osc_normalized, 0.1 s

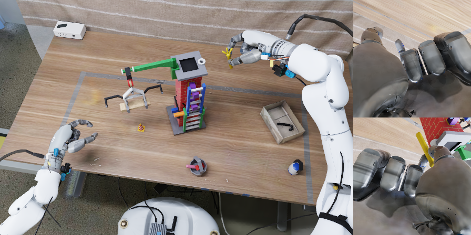R 630 -151 418, -5 53 -85, -100 -8 1, 8, tips -43 -153 230, -43 -167 229, -20 -143 134, 1 -143 131, 21 -149 124. L 465 300 145, 49 -61 -62, 77 63 0, 30, tips -66 145 219, -65 184 219, -32 149 122, -11 151 120, 9 156 112. Camera 32 -62 1116, 47 6 -88, 12 -99 0

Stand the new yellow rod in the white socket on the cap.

[0.018, 0.065, 0.021, 0.051, 0.008, -0.002, 1.00, 0.000, 0.000, 0.000, 0.000, 0.000, 0.000, 0.000, 0.000, 0.000, 0.000, 0.000, 0.000, 0.000, 0.000, 0.000, 0.000, 0.000, 0.000, 0.000, 0.000, 0.000, 0.33, 0.000, 0.000, 0.000, 0.000, 0.000, 0.000, 0.000, 0.000, 0.000, 0.000, 0.000, 0.000, 0.000, 0.000, 0.000]
